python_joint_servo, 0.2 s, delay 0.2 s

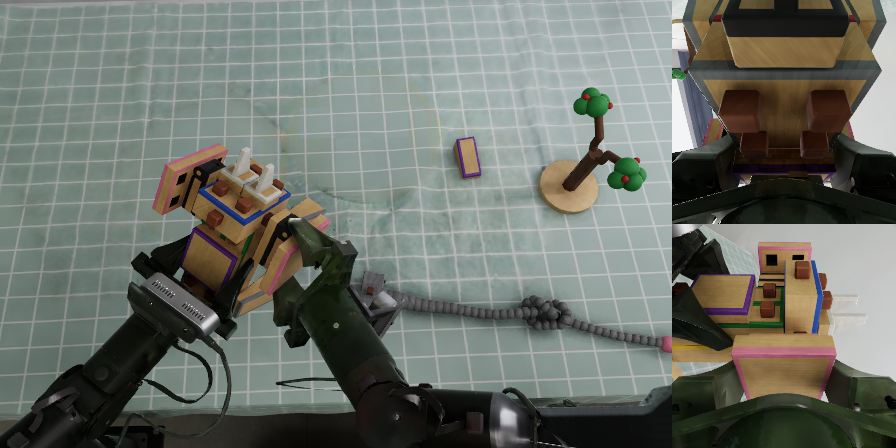R joints 83 79 -52 91 -51 54, 215 33 263, 85 46 -27, 47 -41 78, 63. L joints -37 50 -13 3 -25 -1, 234 117 212, 79 -60 -13, 61 79 5, 63. Camera 3 -12 856, 38 -1 -93, -3 -100 0
right.servo_j([1.455, 1.387, -0.902, 1.594, -0.895, 0.943])
right.gripper.move(0.063)
left.servo_j([-0.647, 0.872, -0.231, 0.058, -0.442, -0.019])
left.gripper.move(0.063)

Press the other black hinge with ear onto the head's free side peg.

right.servo_j([1.440, 1.394, -0.914, 1.582, -0.857, 0.935])
right.gripper.move(0.022)
left.servo_j([-0.644, 0.873, -0.237, 0.097, -0.538, -0.012])
left.gripper.move(0.022)
